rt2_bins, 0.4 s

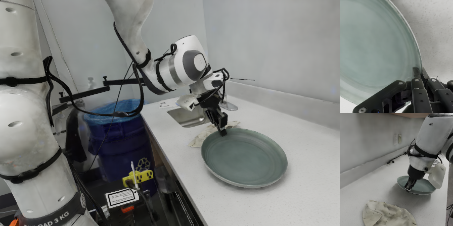R 519 151 81, 24 -11 -97, 2 99 -10, 6. Camera 187 -449 404, 23 92 -31, 94 -30 -16

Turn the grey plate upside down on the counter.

0 134 121 155 161 128 128 255
